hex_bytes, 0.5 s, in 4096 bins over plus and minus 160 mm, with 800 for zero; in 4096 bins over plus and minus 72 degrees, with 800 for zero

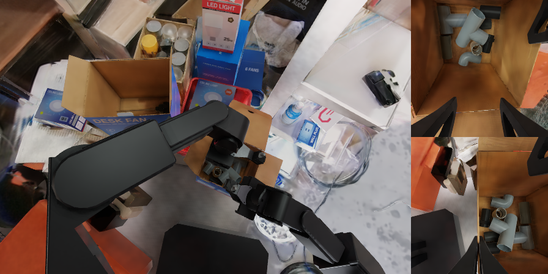R 70 670 28, -58 77 25, 42 1 91, 2. L 35 630 125, -14 98 -14, -35 -19 -92, 50. Camera 976, 0 96 28, 100 0 0

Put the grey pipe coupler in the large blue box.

800800800800800800FFF8027D89527F280F80D7FB
